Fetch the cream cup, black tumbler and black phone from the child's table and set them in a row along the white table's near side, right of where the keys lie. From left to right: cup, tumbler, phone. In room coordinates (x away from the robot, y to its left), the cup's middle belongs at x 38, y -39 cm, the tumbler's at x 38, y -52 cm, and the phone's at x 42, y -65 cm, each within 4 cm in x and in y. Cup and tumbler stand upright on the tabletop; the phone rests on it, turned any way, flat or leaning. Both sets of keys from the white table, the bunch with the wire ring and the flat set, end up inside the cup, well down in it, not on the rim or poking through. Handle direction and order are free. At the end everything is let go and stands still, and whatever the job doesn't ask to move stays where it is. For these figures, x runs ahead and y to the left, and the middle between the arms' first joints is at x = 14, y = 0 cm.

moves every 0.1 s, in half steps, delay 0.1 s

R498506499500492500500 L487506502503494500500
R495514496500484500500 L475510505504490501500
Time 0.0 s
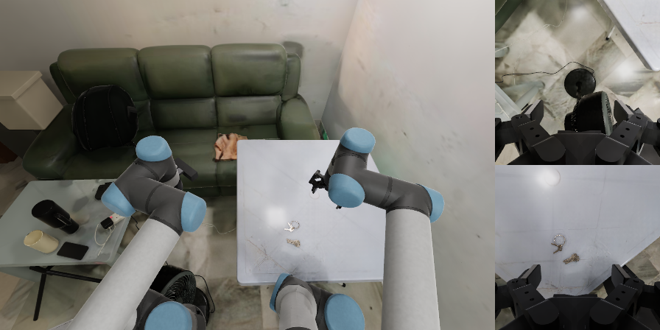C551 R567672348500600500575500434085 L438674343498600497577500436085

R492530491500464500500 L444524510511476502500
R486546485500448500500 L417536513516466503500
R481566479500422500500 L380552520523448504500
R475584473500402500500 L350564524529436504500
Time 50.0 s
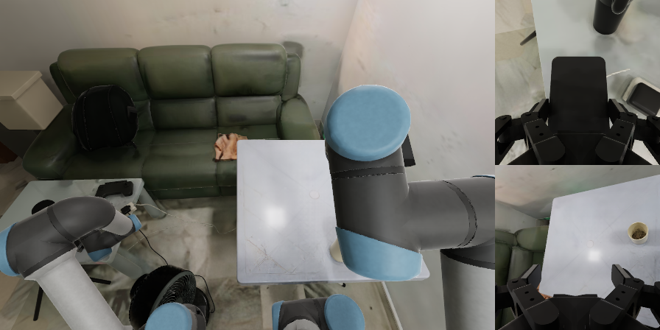C551 R552596332533580550512549414085 L293781354452587509520501598071

L502486507
L500488506
L499492504
L497496503
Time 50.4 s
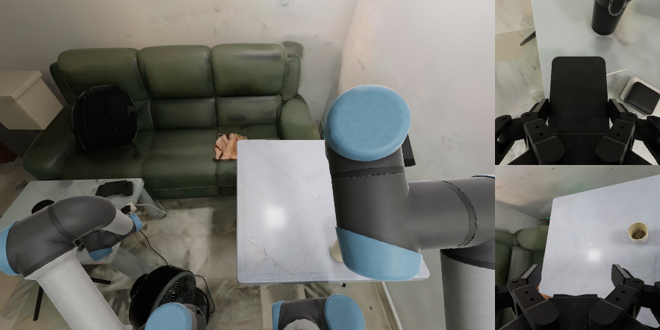C551 R552596332533580550512549414085 L294780354451587510520500598071

hold
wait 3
L511492502500504500490
L522484506500508500490
L551460512500516500490
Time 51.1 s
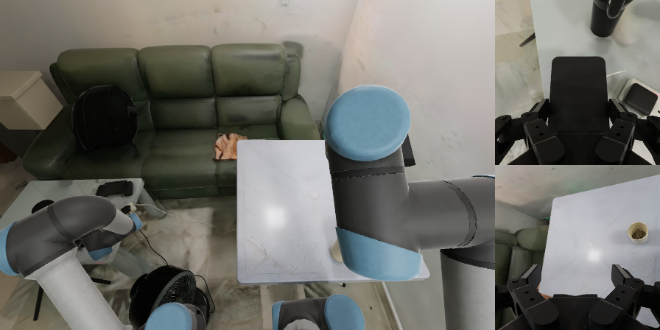C551 R552596332533580550512549414085 L294779355451586510520500598071

L574438519500524500490
L610408529500536500490
L639384535500544500490
L665362542500552500490
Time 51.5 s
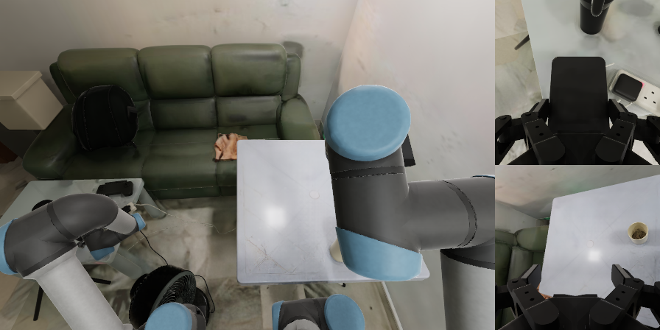C551 R552596332533580550512549414085 L303771357452586515531500595071

L682348546498558499490
L695340547498562499490
L702336548498564499490
L709340546498566499490
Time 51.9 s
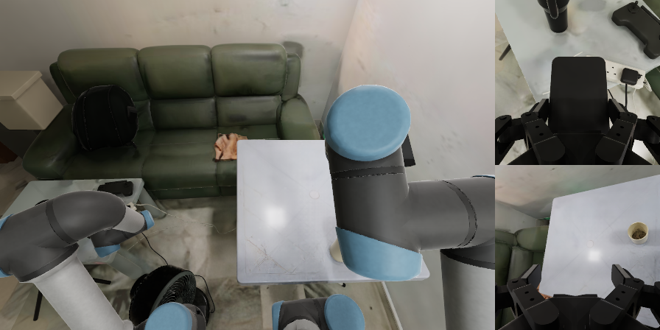C551 R552596332533580550512549414085 L325752364457586526552500585071

L713342544501566498490
L719350541501568498490
L724356537500568500490
L731366536498568499490
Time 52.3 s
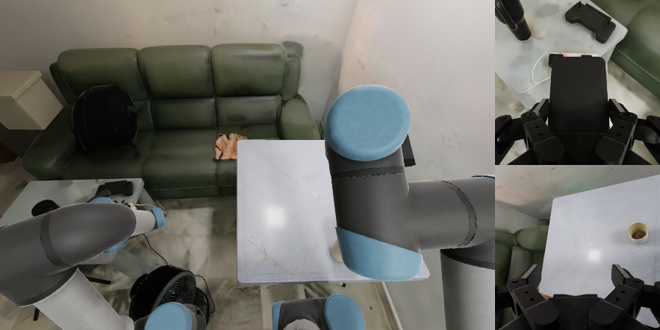C551 R552596332533580550512549414085 L353730371467586539576500565071

L735374531498568499490
L740384528498568499490
L744392526498570499490
L750402523498570499490
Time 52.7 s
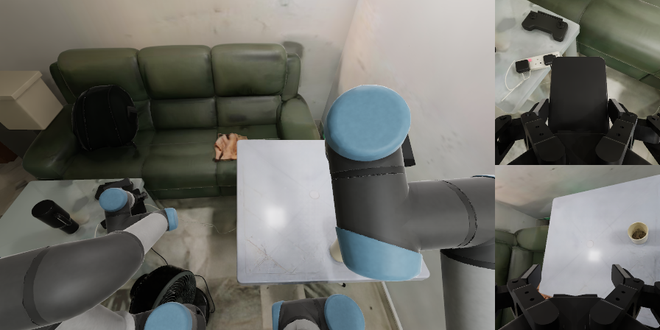C551 R552596332533580550512549414085 L382715375480586546591499541071

L752410520498570499490
L756420515497570500490
L758428514499570502490
L762440509499568502490
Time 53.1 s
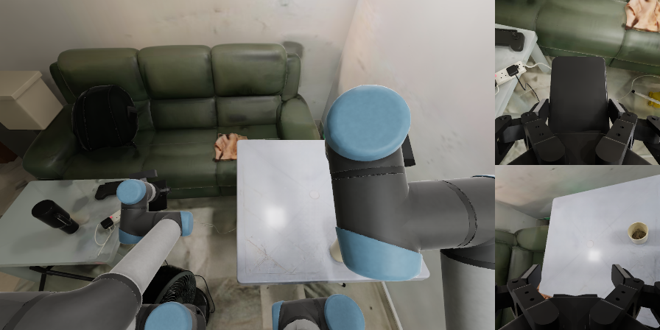C551 R552596332533580550512549414085 L408705378492586550599499517071

L764448506499568502490
L767458503498568499490
L768466502498568499490
L769472500498568499490
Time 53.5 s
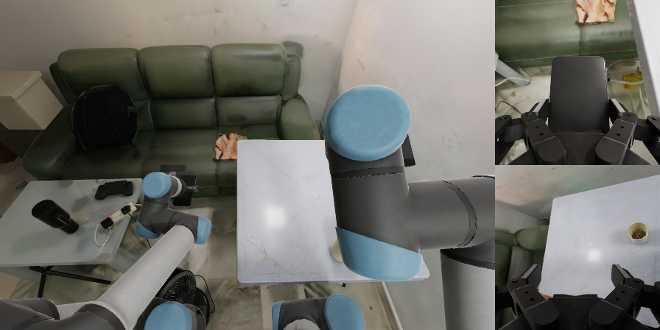C551 R552596332533580550512549414085 L440699380506586550599500489071

L771478499500566500490
L771482499500566500490
L771486496499566502490
L771490496499566502490
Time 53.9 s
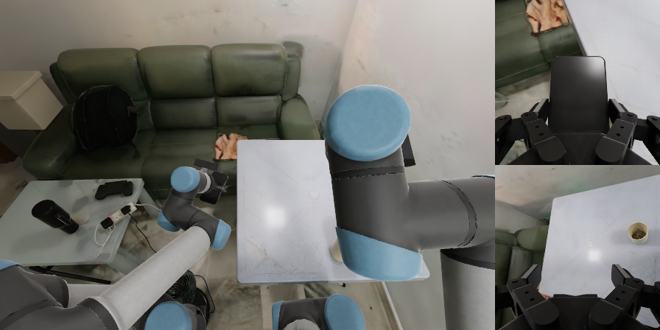C551 R552596332533580550512549414085 L476696381521586546591500459071

L772492494499566502490
L772492494499566502490
L772492494499566502490
L772492494500566500490
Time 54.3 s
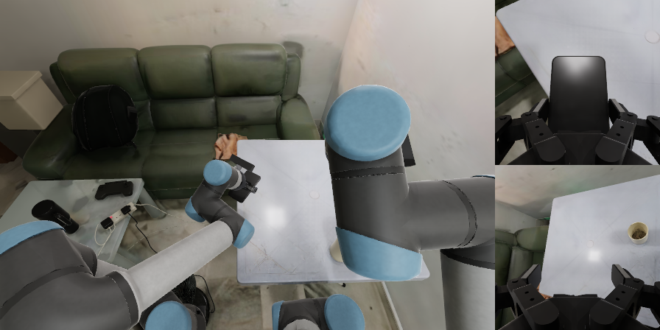C551 R552596332533580550512549414085 L508694381532586539577500436071

L772494494500566500490
L772498491500566500490
L771502489499566502490
L769506482499566502490
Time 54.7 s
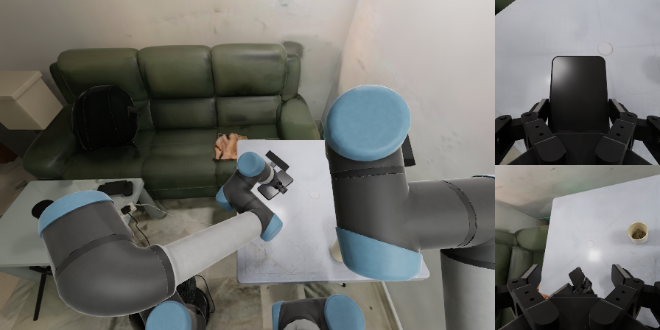C551 R552596332533580550512549414085 L537693380541586530559500419071

L771512477499568502490
L770518469499568502490
L768526462499568502490
L765534454499570502490
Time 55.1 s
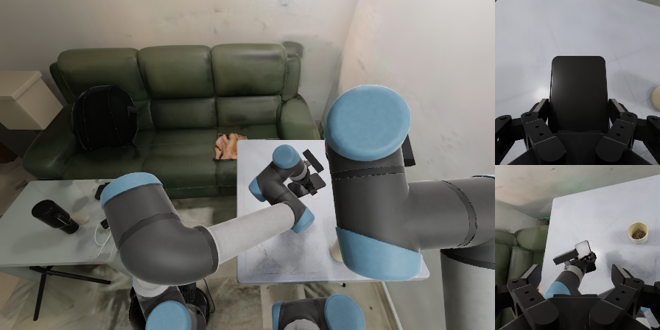C551 R552596332533580550512549414085 L573694378548586516531500405071

L761542445499570502490
L756554433499570502490
L753564425499570502490
L742580410499570502490
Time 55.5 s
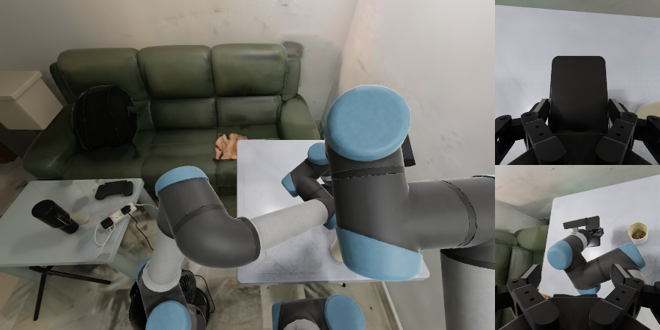C551 R552596332533580550512549414085 L604699371550587502503500400071

L734592398499570502490
L721606385497568500490
L711616375497568500490
L703624366499566502490
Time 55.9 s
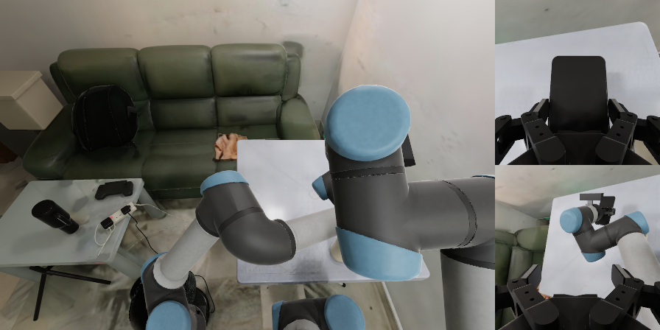C551 R552596332533580550512549414085 L632709358549587487474500403071

L697630364499566502490
L682630369499562502490
L668628376499558502490
L627626401499544502490
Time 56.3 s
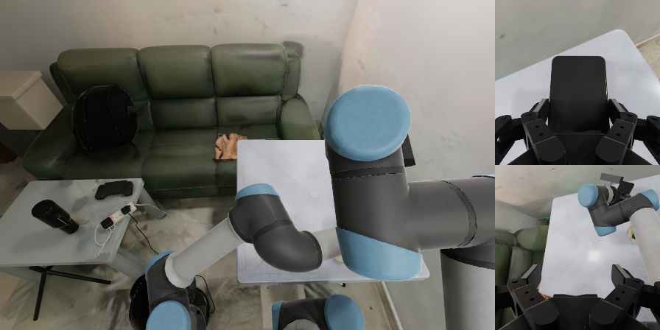C551 R552596332533580550512549414085 L655723343544587475451500413071

L592626427499532502490
L555612452499520502490
L529598472499512502490
L514578483499506502490
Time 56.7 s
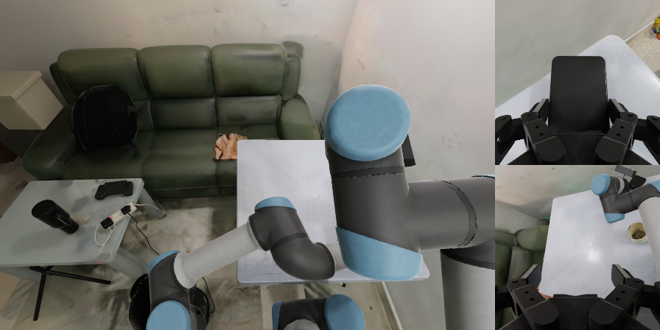C551 R552596332533580550512549414085 L663735337541587471442500418071

L506562490
L502542494
L500530494
L500520494500502500514
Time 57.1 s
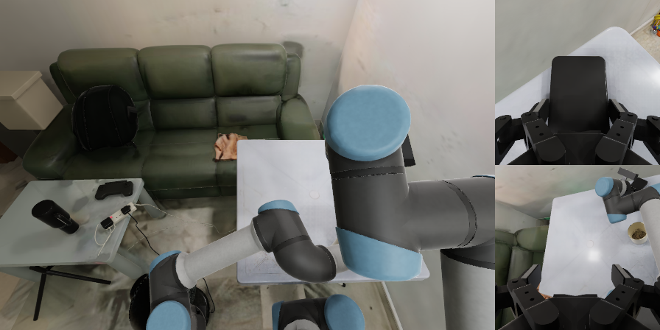C551 R552596332533580550512549414085 L664741336540587471441500419071

L498516496500502500514
L498514496499502502514
L498514496499500502514
L498512496499500502510
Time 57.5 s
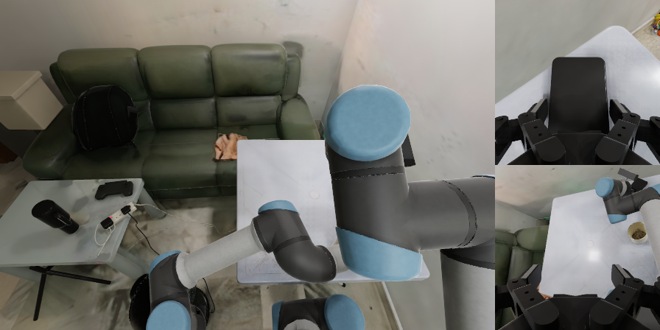C551 R552596332533580550512549414085 L664741336541586470441500419085

L498510496
L498506499
L498504499
hold
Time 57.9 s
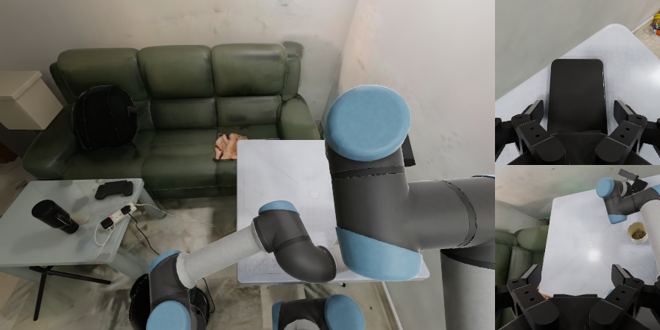C551 R552596332533580550512549414085 L664742336540587470441500419085

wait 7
L499482502
L499468502
L496432505
L493398508
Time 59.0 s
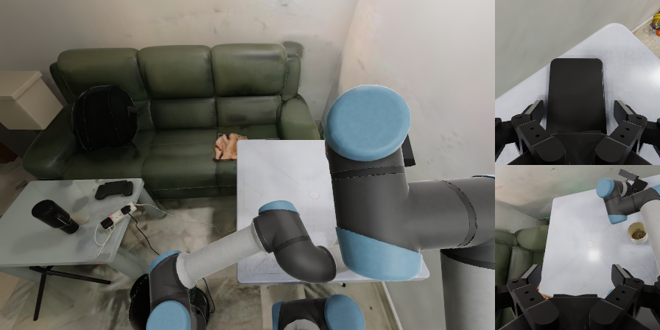C551 R552596332533580550512549414085 L663741335540587470441499419085

L491358511
L488328514
L487308515
L484296515
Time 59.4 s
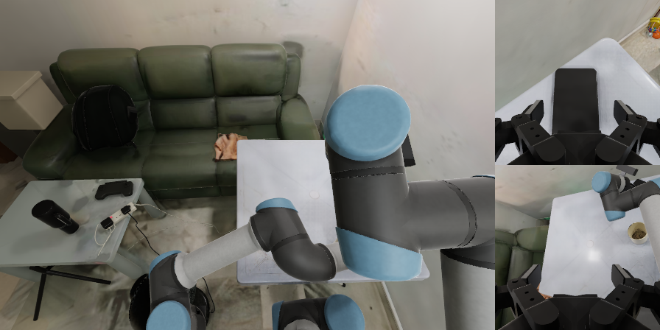C551 R552596332533580550512549414085 L662726336539587470441499419085

L468292522500498497500
L452292528500494497500
L404324544498486496500
L364354557500478494500
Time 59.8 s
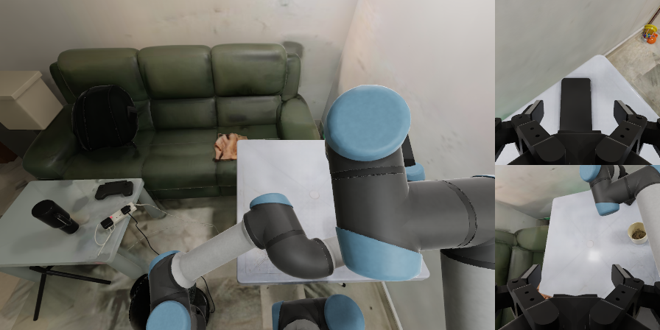C551 R552596332533580550512549414085 L659703338540587470442499419085

L321398570498472493500
L290432581498466493500
L271454585499462492500
L260468588499460492500
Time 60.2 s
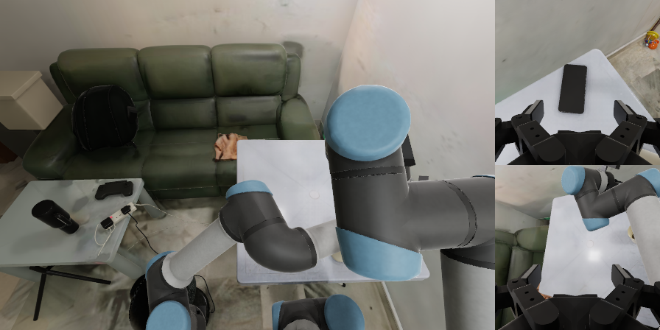C551 R552596332533580550512549414085 L634691348546585476454500411085

L255476587499460492500
L253480588498458490500
L252484585498458490500
L251486583498458490500
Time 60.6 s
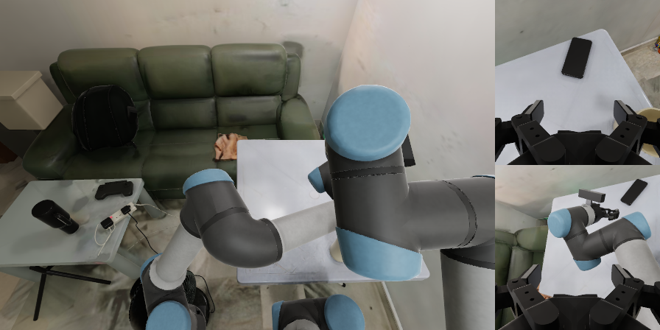C551 R552596332533580550512549414085 L609690357552584482467500406085

L250488578499458492500
L249490574499458492500
L248494568499458492500
L247496564499458492500
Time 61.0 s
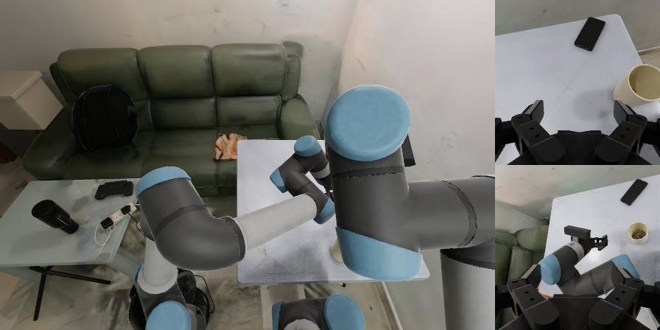C551 R552596332533580550512549414085 L576689368557581492486501401085

L246500555499458492500
L244502551502458491500
L244504546502458491500
L243506540502458491500
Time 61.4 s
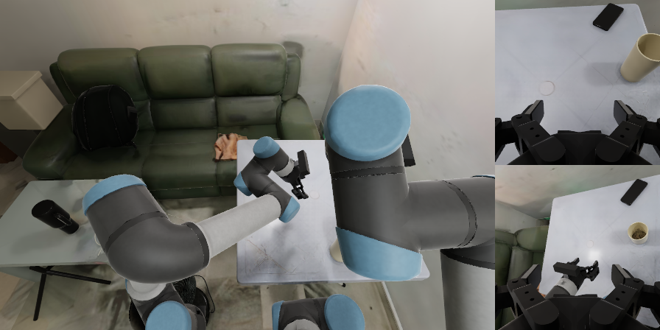C551 R552596332533580550512549414085 L545689374560580503504501400085

L243508537502458491500
L243512532502460491500
L243514529502460491500
L242516523502460491500
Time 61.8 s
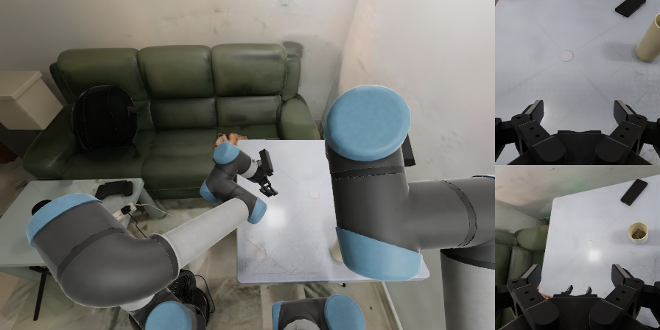C551 R552596332533580550512549414085 L518691378562578512518501402085

L242518520504458493500
L243518516504458493500
L241520512505458491500
L243522510505460491500
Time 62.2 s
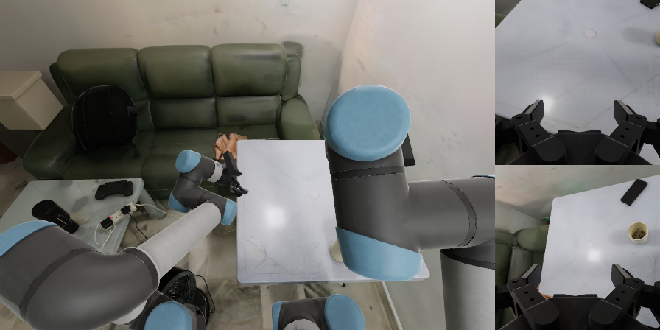C551 R552596332533580550512549414085 L488693381561576524535501406085

L242524508505460491500
L242524505505460491500
L242528502504460493500
L242530499505458494500
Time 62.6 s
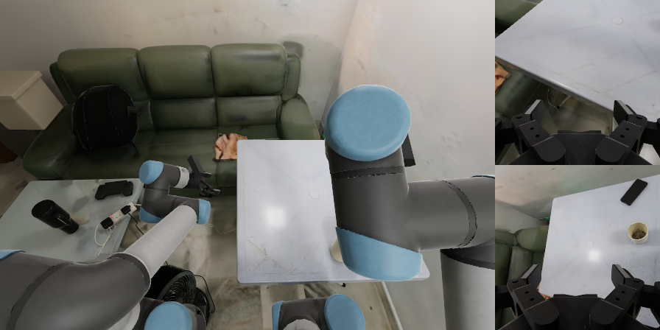C551 R552596332533580550512549414085 L457696382559573535550501414085

L242536496505458494500
L243540495505458494500
L244544490505458494500
L244546488505458494500
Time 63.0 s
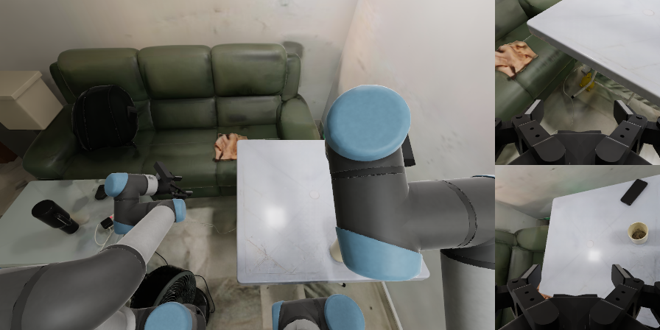C551 R552596332533580550512549414085 L422702382553571547566501425085

L244548485507458492500
L243552482508458494500
L245556478508458494500
L244558475507458495500
